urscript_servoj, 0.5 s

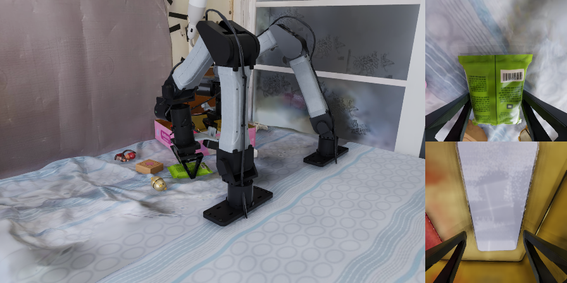R joints 21 115 83 -57 0 31, 349 -99 35, 1 0 -100, -19 -98 0, 93. L joints -7 91 49 -51 5 110, 231 186 24, -6 -8 -99, -89 45 2, 78. Camera -494 851 455, 65 -69 -33, -73 -69 0
servoj([0.3580, 2.0093, 1.4400, -0.9937, 0.0043, 0.5474]) # right
rq_move(14) # right
servoj([-0.1212, 1.5926, 0.8564, -0.8871, 0.0905, 1.9216]) # left
rq_move(52) # left

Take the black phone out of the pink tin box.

servoj([0.3580, 2.0246, 1.4317, -0.9923, 0.0043, 0.5595]) # right
rq_move(18) # right
servoj([-0.1207, 1.5384, 0.9595, -1.0464, 0.0905, 1.9221]) # left
rq_move(59) # left
